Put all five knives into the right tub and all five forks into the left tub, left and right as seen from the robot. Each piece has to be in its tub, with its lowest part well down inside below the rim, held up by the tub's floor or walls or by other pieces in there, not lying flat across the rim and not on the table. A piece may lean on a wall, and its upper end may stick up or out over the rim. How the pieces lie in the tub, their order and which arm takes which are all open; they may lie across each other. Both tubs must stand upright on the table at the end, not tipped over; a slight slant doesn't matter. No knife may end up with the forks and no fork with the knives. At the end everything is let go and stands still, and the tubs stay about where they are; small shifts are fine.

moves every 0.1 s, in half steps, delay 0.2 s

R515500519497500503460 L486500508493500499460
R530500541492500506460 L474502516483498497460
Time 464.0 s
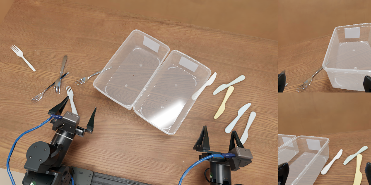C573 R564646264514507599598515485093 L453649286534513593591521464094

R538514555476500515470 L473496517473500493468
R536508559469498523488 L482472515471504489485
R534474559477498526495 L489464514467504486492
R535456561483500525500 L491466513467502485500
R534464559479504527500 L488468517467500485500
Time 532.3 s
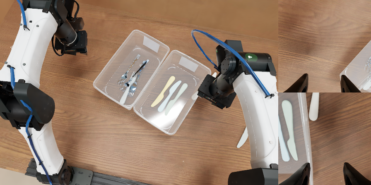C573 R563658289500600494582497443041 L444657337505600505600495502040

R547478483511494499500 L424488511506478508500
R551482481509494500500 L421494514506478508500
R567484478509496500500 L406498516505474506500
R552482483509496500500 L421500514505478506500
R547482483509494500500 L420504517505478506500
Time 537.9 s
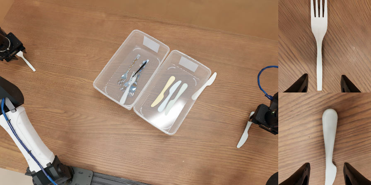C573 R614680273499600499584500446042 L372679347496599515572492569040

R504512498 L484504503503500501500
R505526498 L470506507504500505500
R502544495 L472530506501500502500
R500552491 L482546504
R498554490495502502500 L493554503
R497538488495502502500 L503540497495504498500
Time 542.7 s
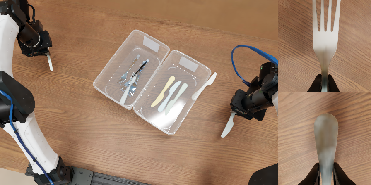C573 R588668281497600492584499446016 L409666341500600508595498532008

R464446532511504491490 L567426487514526502493
R460448532509504491490 L571428483512528503493
R450446536508504490490 L579426481512530503493
R461454531508504490490 L566430485512526503493
R463462530507504490490 L566432485514526502493
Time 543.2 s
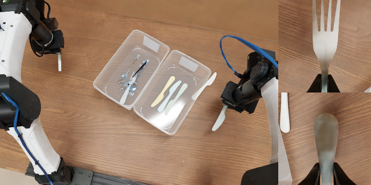C573 R579662287498600494584498446016 L424661340501600508599498514008

R460466529505504491490 L569434484514526502493
R450466536505504491490 L577432480515530504493
R462474528505504491490 L564434482514524502493
R462478528505504491490 L564438482514524502493
R459478530505504491490 L567440483512526503493
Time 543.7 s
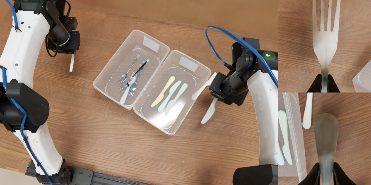C573 R568656292500600497584498445016 L440657338501600509600499496008

R449476537505504491490 L573438482515528504493
R460480529505504491490 L562438487516524501493
R460484529505504491490 L564436491518524501493
R459486530505504491490 L568436491518526501493
R446488536505504491490 L576436494521530502493
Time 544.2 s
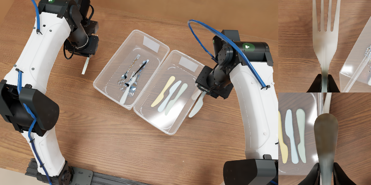C573 R559655297501600497583498445016 L454657334501600507598500478008

R457490526506502493490 L566440494520524500493
R465504525505504491490 L564454495517524499493
R467514524503504492490 L566466496515526500493
R460526529503504492490 L573472497516528501493
R469518528505502491490 L564474500515524500493
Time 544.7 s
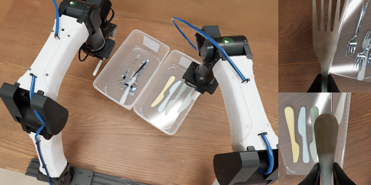C573 R550656301502600497583497444016 L468655332502600509592502462008

R478524523505502491490 L558498502513520499493
R484532523505502491490 L553518506513514499493
R482548519502502490490 L555538499509514500493
R486544504496502491490 L541534488503510503493
R490552498494500492490 L532542488502506504493
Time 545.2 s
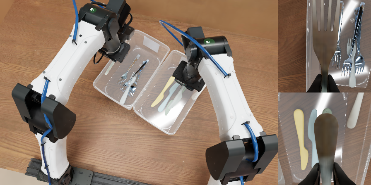C573 R544663305503600499582497443016 L481657332504599515586504450008

R495554502498500492490 L524550495
R494560501498500492490 L523560496
R494550496496500491490 L518550492
R496544495496500491490 L512540492
R497536499498500492490 L508530498
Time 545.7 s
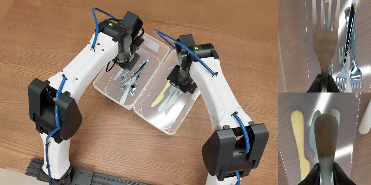C573 R542674306503600497582496443016 L488670331503599515583506445008

R499534498498500492490 L505528498
R499532498498498492490 L505526496
R499526498498498492490 L505520496
R499522498498498492490 L505512498
R499518498498498492490 L505508498
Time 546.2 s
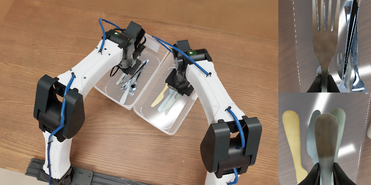C573 R541681306504600496582495442016 L489679330503599515583506445008

R499518498498498492490 L506506499
R499518498498498492490 L506508499
R499520498499498494490 L504508498
R499516498499498494490 L504504498
R498510496498498492490 L504496498
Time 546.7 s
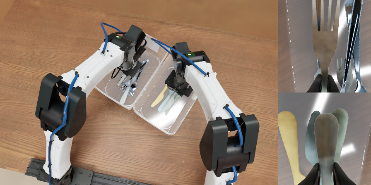C573 R541684306504600496582495442016 L490683330503599515584506445008

R499506498499498494490 L504492500
R497504499499498494490 L504490500
R499504498499498494490 L504490500
R497504499499498494490 L504490500
R499504498499498494490 L504490500
R499504498499498494490 L504488498
R497504499499498494490 L502488499
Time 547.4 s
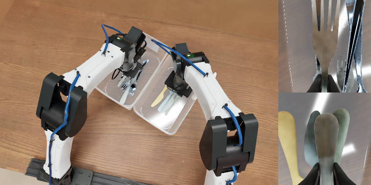C573 R541685306504600496582495442016 L490684330502599515584506446008

R497504499499498494490 L501486502
R499504498499498494490 L502484504
R499504498499498494490 L502482504
R499504498499498494490 L502482504
R499504498499498494490 L502482504
R497504499499498494490 L502482504
R499504498499498494490 L502482504
L502482504
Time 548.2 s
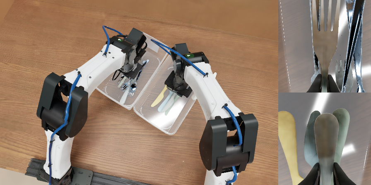C573 R541685306504600496582494443016 L490685329502599514584506446008

L502482504
L502482504
L502482504
L502482504
L502482504
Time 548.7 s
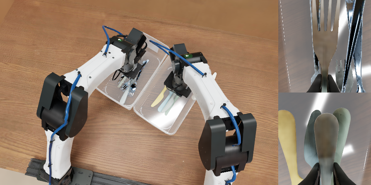C573 R541686306506600496582493443016 L490685329502599514584506446008

L502484504
L502484504
L502486504
L501490502
L501490502
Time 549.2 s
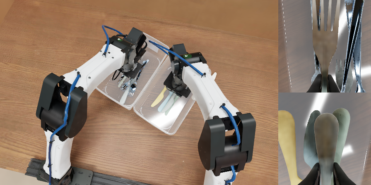C573 R541686306507600496582492443016 L490684329502599515584506446008

L501490502
R500500500500500500514 L501490502501500497535
R500500500500500500513 L501490502501500497535
R500500500500500500510 L501490502501500497523
L501490502
L501490502
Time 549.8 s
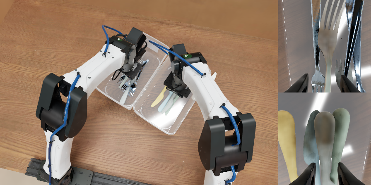C573 R541686306507600496582492443028 L490684329502599515584506446040

L501492502
R500472500 L503482501
R502446499 L502474499
R504418509506502504500 L502464499501500497500
R507396525516502506500 L505454506504500494500
